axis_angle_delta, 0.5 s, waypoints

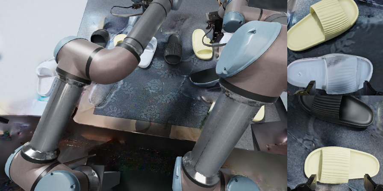R 773 -346 127, 23 3 -97, 96 14 23, 87. L 807 10 118, -11 3 -99, 96 -26 -12, 87. Camera 67 13 760, 44 2 -90, 2 -100 -1

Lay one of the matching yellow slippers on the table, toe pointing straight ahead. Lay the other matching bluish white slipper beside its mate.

right position: 0.9 0.2 -7.7; gripper: 8.7
left position: -0.1 0.0 -7.9; rotation: -0.28 0.23 0.93 0.1; gripper: 8.8
